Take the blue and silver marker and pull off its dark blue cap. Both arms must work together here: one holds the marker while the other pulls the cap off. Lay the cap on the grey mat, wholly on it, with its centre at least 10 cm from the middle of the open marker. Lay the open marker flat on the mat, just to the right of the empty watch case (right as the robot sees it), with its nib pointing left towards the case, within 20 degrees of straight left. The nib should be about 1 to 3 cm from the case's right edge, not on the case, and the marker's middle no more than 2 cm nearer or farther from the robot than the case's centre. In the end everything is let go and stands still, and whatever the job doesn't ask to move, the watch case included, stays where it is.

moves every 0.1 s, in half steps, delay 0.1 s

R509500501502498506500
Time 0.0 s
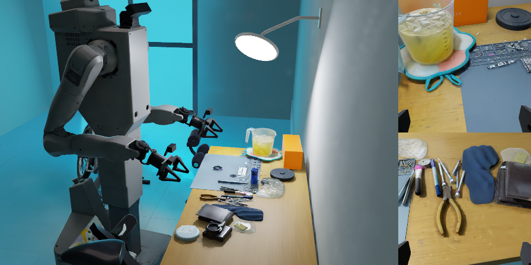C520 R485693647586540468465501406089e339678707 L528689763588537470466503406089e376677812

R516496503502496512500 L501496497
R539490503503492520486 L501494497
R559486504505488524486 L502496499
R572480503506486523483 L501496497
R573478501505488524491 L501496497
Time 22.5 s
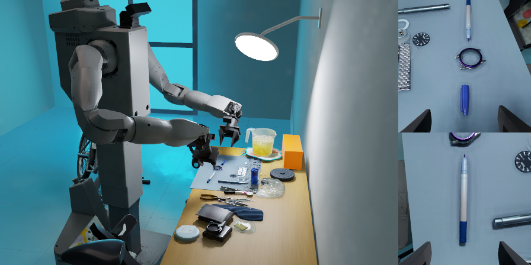C520 R511697682518586548594500465054e411626599 L533696740473558423406501534054e462662848

hold
hold
hold
hold
hold
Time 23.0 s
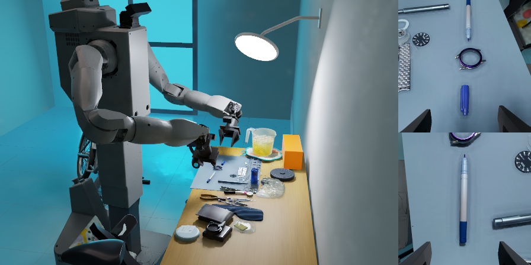C520 R511697682518586548594500465054e411626599 L533696740473558423406501534054e462662848

done
